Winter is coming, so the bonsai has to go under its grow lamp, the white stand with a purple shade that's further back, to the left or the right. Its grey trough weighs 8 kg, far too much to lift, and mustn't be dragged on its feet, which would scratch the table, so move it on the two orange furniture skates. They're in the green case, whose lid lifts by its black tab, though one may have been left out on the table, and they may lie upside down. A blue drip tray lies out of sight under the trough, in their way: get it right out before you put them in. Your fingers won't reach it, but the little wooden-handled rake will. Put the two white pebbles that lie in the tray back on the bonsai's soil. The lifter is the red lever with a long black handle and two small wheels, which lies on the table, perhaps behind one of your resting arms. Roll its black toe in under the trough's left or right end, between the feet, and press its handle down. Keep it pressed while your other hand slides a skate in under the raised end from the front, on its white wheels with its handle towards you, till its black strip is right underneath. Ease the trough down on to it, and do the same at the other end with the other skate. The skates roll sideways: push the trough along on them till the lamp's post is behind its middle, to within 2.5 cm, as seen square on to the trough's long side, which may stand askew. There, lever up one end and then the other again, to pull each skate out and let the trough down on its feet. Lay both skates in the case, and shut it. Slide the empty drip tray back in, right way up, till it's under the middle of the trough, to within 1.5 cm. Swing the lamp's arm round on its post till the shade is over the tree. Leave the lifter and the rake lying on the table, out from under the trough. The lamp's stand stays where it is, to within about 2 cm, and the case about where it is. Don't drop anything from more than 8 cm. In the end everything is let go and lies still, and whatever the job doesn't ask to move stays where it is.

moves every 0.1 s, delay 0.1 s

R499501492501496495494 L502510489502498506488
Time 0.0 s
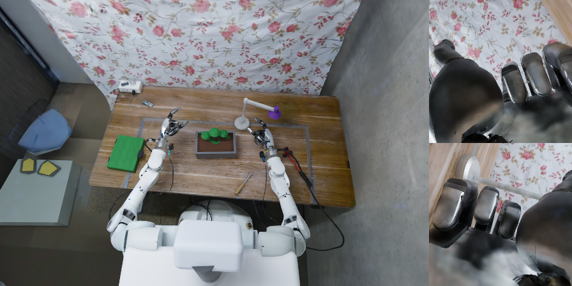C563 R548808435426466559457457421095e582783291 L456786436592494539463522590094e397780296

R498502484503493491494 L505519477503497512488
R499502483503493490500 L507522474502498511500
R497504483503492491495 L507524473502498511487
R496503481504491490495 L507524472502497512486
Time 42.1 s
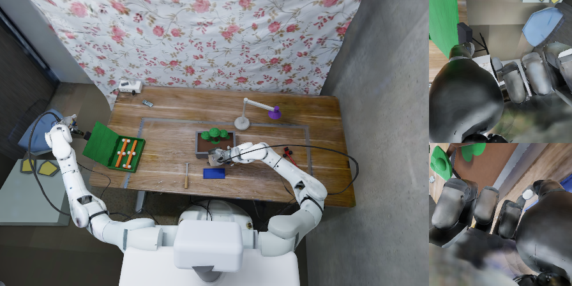C563 R500823391504597523599499486019e595754321 L319787417500600500427500568040e374750304

R493481528514500501500
R494488523511500501500
R494492512506499501500
R495500508504499501500
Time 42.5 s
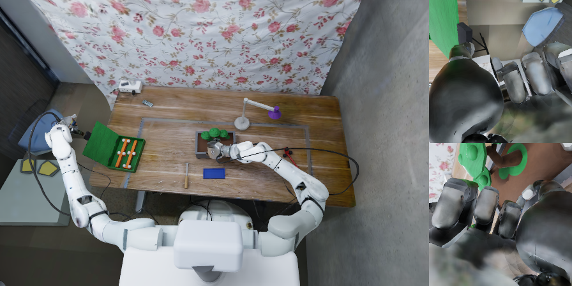C563 R499816403504591541599502486019e595753320 L319787417500600500427500568040e374750304

R496504511505500501500
R496506511505500501500
R496506507504500501500
R496504503
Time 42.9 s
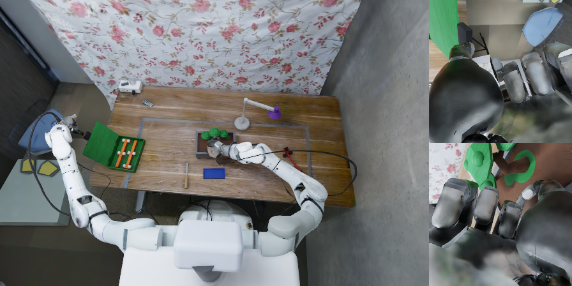C563 R499817407504588548599503486019e595755320 L319787417500600500427500568040e374750304

R497505500
R497506500
R498507499
R497507499
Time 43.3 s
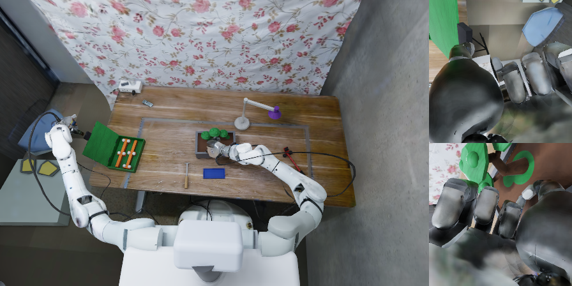C563 R499819408504587548599503486019e594756319 L319787417500600500427500568040e374750304

R497506499
R498503499500499500518
R498501499500499500518
R498500500500500500508
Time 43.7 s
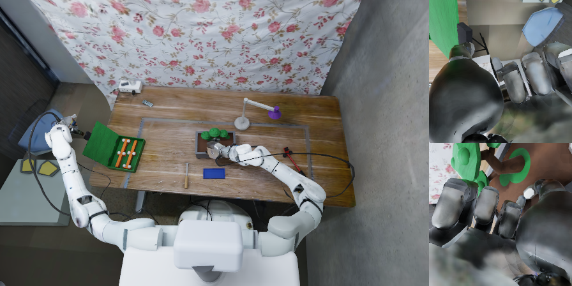C563 R499821408504587548599503486027e594757319 L319787417500600500427500568040e374750304

R498499500
R498499500
hold
hold
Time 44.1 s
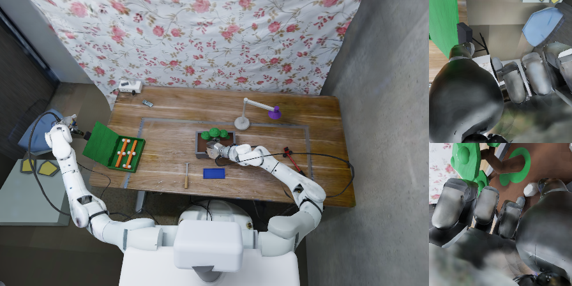C563 R498821408504587548599503486031e594756319 L319787417500600500427500568040e375751303

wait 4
R500490497 L515501498504497499500
R500480494 L530501497508494498500
R500473495 L540507495509495497500
R501479495499504503509 L540516492508495496493
R501487493498508505509 L538519491507494496493
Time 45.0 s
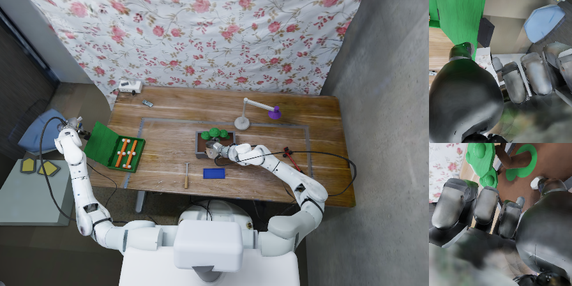C563 R497815405504588547599504485033e595755319 L329786416503599511421495562039e377760296

R502492491497510506505 L538521491507494496500
R501497489496510506508 L536524491506494496500
R502500490496511506508 L533527491505493495500e519524483
R502501490496511506500 L533528491505492495500e519522485
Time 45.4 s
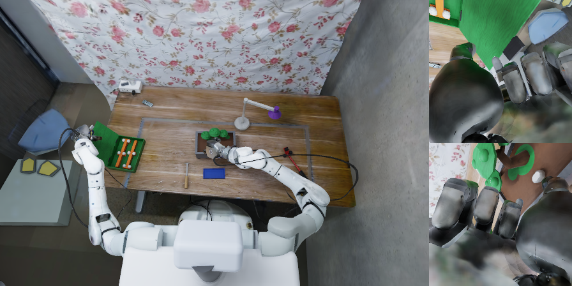C563 R497812401503590543595511472044e597757315 L342792412507597521415494552036e384771289

R501502493497506504500 L522519494502496497500
R501502493497506504507 L522521494501496497494
R502502493496509505507 L522522492502492496494
R501503491496510506500 L531530492502492494500
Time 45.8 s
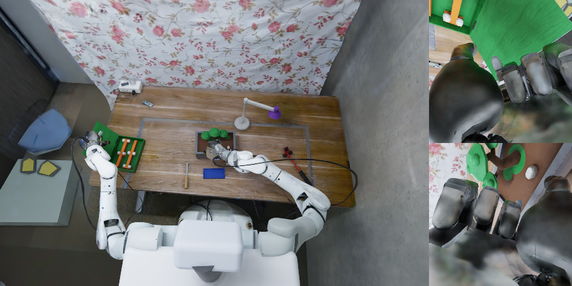C563 R497812398501592538590516460050e598760311 L350800409509596526410496543031e390777285

R501503493497506503500 L522521495501496496500
R501503493497506503506 L520519495500495497500
R501502493496509505506 L520521492500491496500
R500504490495510506500 L530528493500491494500
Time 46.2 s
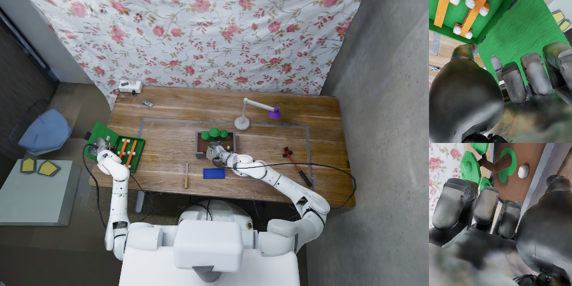C563 R498813396500594535586518452054e598762308 L356807406510595528406500535029e396782284

R500505488495511506507 L531528493498490493500
R500505488494512507507 L530527493496488493500
R499505489495510506500 L524521496497491495500
R500506489494511506507 L521525499497493495500e529510516
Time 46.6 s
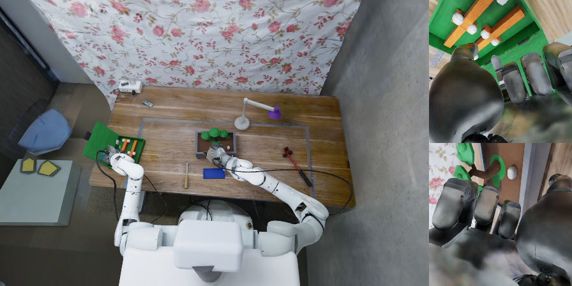C563 R498815392496596528574522436062e597767303 L367819401514595527402509518029e404786288

R500506488493513507506 L517531497495492495500e535511517
R499504490495509505500 L516526498496494495500
R499506489495510506506 L509511501499497497500
R501506489494514508506 L502501501e518504503
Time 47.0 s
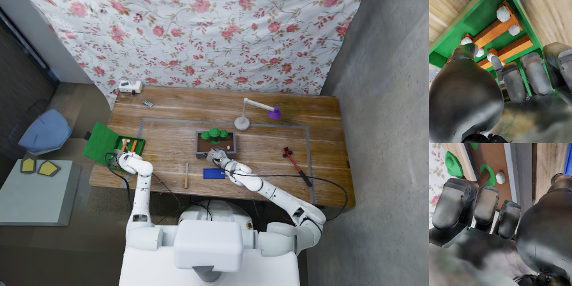C563 R498817388492597522561522424069e595772299 L372828400516596523401515509029e414789292

R500509486492515508500 Le520505502
R500510486491515508500 L502502500
R500510488491516508500
R500511489492516508500
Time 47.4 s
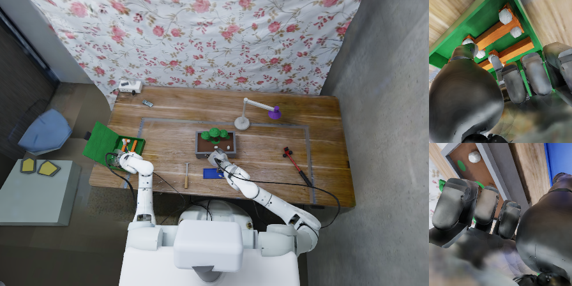C563 R498820383485598514541519411072e590778293 L373828400517596523402515508029e419790293

R499511489491515508500 Le516503502
R500512489491516507500 Le519504502
R501512492491516505500 L503501499
R499513491490516505500
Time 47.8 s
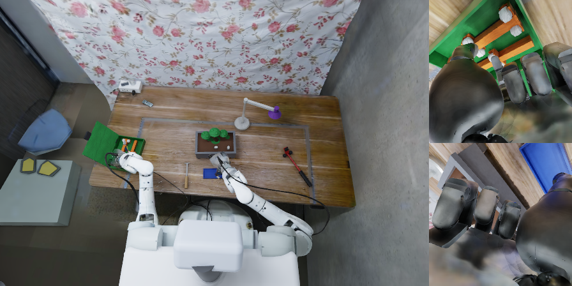C563 R498824380477597507518512402072e584783288 L372828400517596524401515508029e422791294

R498513494493511503500
R497512496496506501500
R499510498497504500500 Le512502502
R500509498498503500500 Le512502502
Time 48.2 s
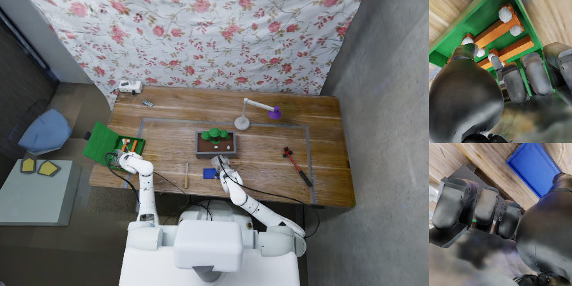C563 R497828378475597502504504400072e577787287 L372828400516596523401515508029e423791294

R500508499498503500500
R500509499498503500500
R500508499498503500500
R500505499
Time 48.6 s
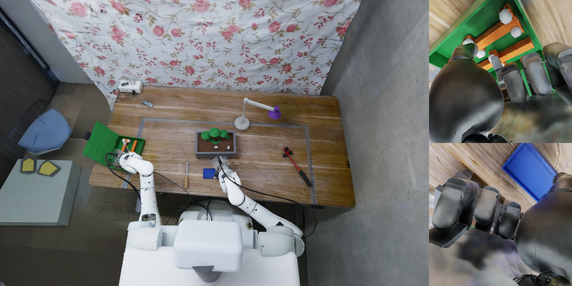C563 R497831378474597501500501400072e575788287 L373828400517596523402515508029e425791294

R500503499
hold
hold
hold
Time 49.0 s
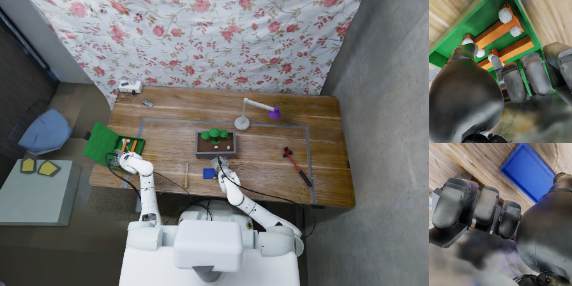C563 R497832377474597500499500400072e574788286 L372828400517596523401515508029e426791294

hold
R500510500 L498509500
R500517500 L497516500
R500520498 L499521497
R500511499 L500514496
R499509499 L501512497
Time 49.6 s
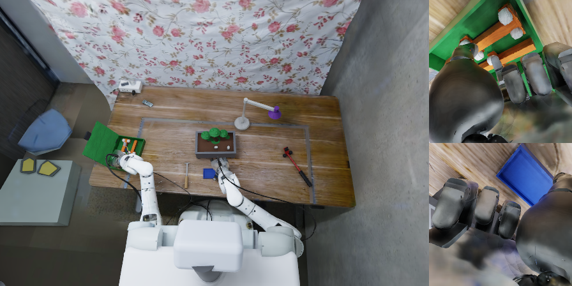C563 R497838378475597501499500400072e573789285 L371832400516596524401515508029e426791293

R499509500 L500512498
R499510499 L501513497
R499508499 L501511497
R499505499500499501489 L501511498
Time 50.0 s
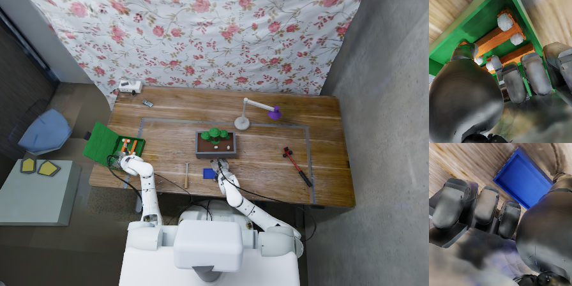C563 R497841378475597501499500400072e573789284 L371835400516596524401515508029e427792293

R500503499500499501489 L501511498
R502502500 L501511497
R503501502 L501510497
R503501502500500499460 L501507497499500500472
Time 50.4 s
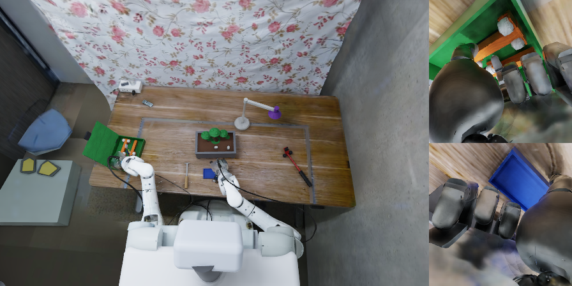C563 R496842377473596500500500400064e573789284 L371838400516596524401515508029e428792293

R503501502500500499460 L501505497499500500472
R503501501500500499460 L501504498499500500490
R502501501500500499460 L501504498499500500490
R502501501500500500460 L501504498499500499490
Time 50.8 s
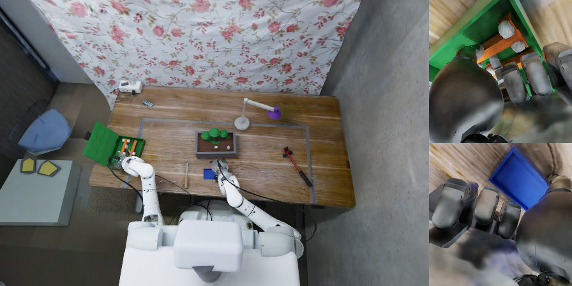C563 R496842377474596500500500400059e573789284 L371838400516596524401514508013e428792293

L501504498
L501503498
L501503498
L501503498
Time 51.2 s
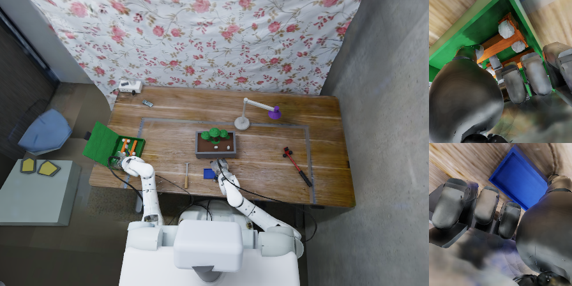C563 R496842377474596500500500400059e573789284 L371838400516596524401514508013e428792293

L501503498
L501503498
L501503499
L501503499
L501503498
L501503498
L501503499
L501503499
L501503498
L501503498499500500514
L501503499499500500509
L501503499500500499506
L500498501
L498495501
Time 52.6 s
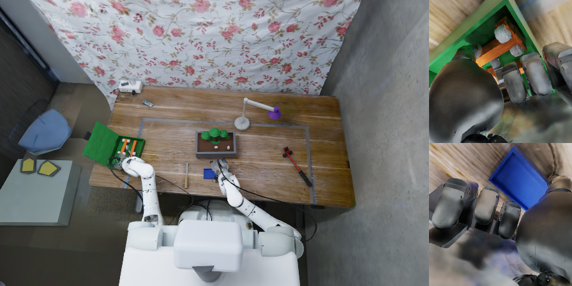C563 R496842377474596500500500400059e573789284 L372840399517596523402516508018e428792293

L499496502
L499499502
L499502502
L500502501
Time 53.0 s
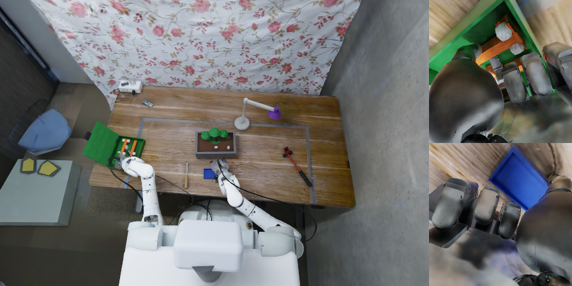C563 R496842377474596500500500400059e573789284 L371840400516596523401515508018e428792292

hold
hold
hold
hold
L500500501500500500481
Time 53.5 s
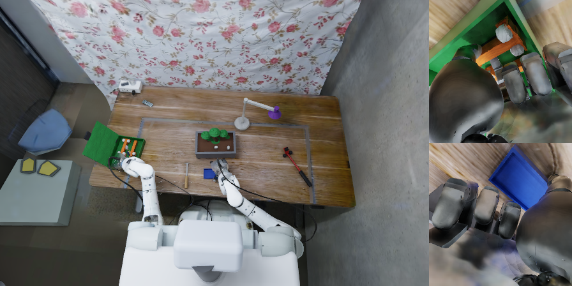C563 R496842377474596500500500400059e573789284 L371840400517596523401515508018e428792292

L500500501500500500481
L500500500500500500489
L500500500500500500489
L500500500500500500489
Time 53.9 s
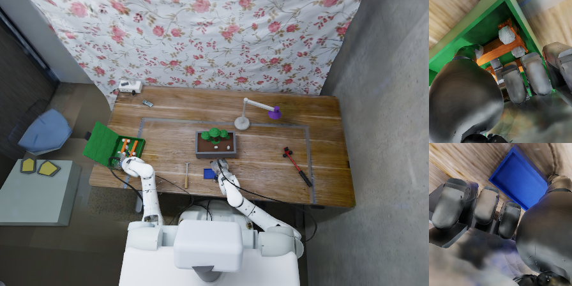C563 R496842377474596500500500400059e574789284 L371840400517596523401515508014e428792293

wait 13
R505487500 L500484500
R509474500 L500467500
R519475502 L501461503503503501490
R529485503502499502490 L503465504506505502490
R537493501 L506472500506505501490
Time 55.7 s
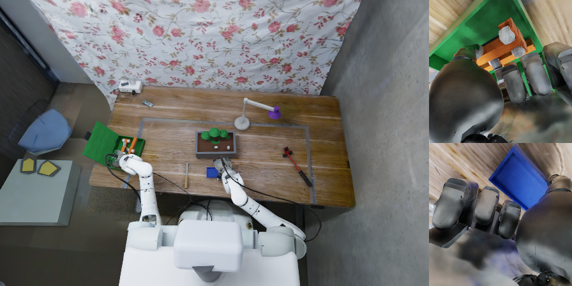C563 R503836377474596500500500400059e579787283 L372829400517595525402515510014e426792292

R525495499 L505484498504503500490
R524496499 L508487498505505500490
R528497498 L512487498506508500490
R537497499 L513485497507509500490
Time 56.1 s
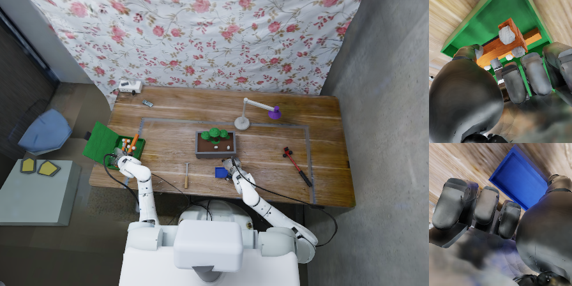C563 R513835376473596500501500400059e587783280 L376822401520593530403515517014e425792288

R525497499 L508490496505506500490
R524498498 L509490496504506499490
R528498497 L516488497506508498490
R537498498 L517485497507509499490
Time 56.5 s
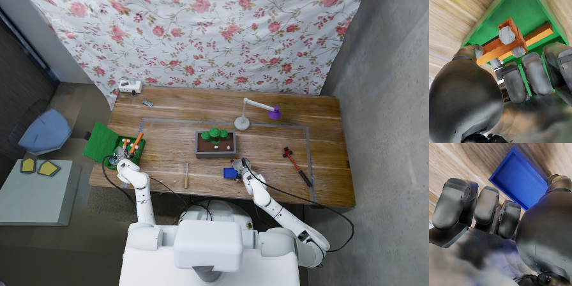C563 R527834375473596500501500400058e597776274 L382817400526589536406515531014e424793279

R525498498500500499490 L510491496504506500490
R525498497 L511491496504506499490
R528498496 L517488497506508498490
R537498498500501500490 L520486496506509499490
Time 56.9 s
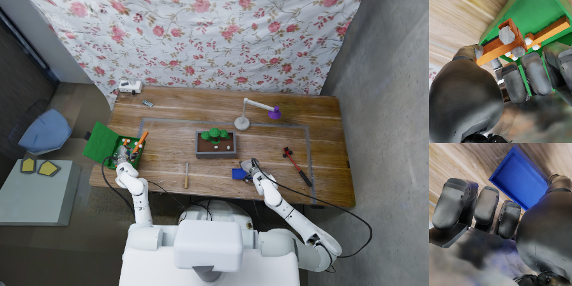C563 R537834374473596499501500400058e604770271 L387812400532586539410514541014e424794274

R526500497 L512492495504506499490
R526500496 L513491496504507499490
R529500494 L517488496505508499490
R537500495 L521486496506509498490
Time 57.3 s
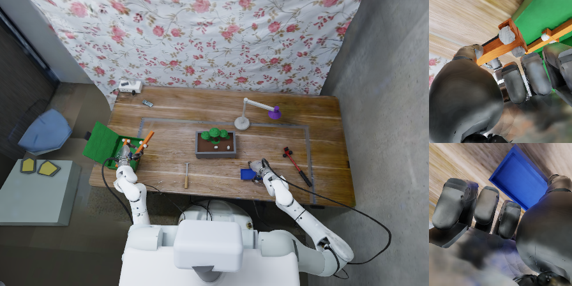C563 R550834373473596500500500400058e611760265 L396807399540582542417513554014e424793267

R526501495 L513492496504506499490
R526502494 L512492496504506499490e497498486
R529501492 L519488496506508498490
R537501493 L522486495506510499490
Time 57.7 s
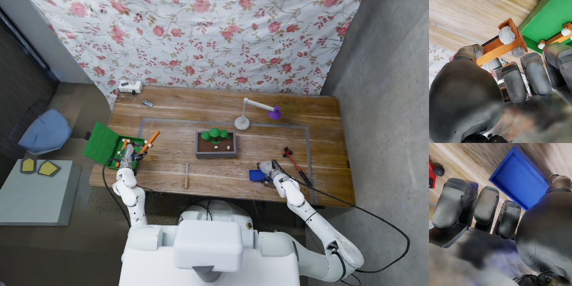C563 R560834371473596500500500400058e614753261 L402803398546578543423512563014e424793263

R525502493 L513492496504506499490
R525503492 L513492496504506499490
R529502491e499498482 L520488496506508498490
R537502491e498498481 L523486495507509498490
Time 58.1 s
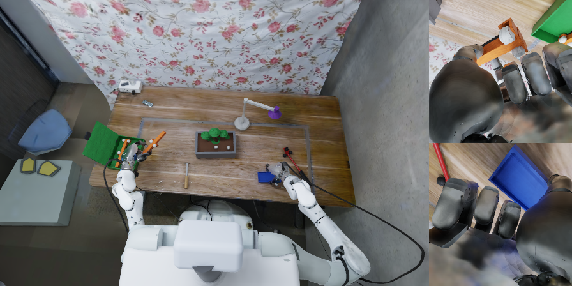C563 R574834368474596500501500400058e615748255 L412797397554572542433508573014e424792258

R525502494 L513492495504506499490
R518506495 L516491495504507499490
R515511495 L525485495507510498490
R515512495 L524487495507509498490
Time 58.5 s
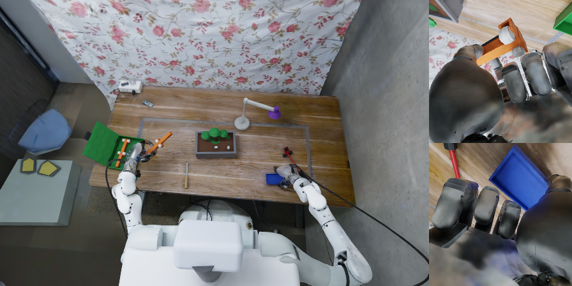C563 R584836366474596500500500400058e615748251 L420792395562567541442503582014e424791255

R507513497 L522489494506509498490
R500514499 L526488493507511497490e492497493
R496513498 L523488495507510498490e492497494
R496506500500499501521 L523490494506509499490
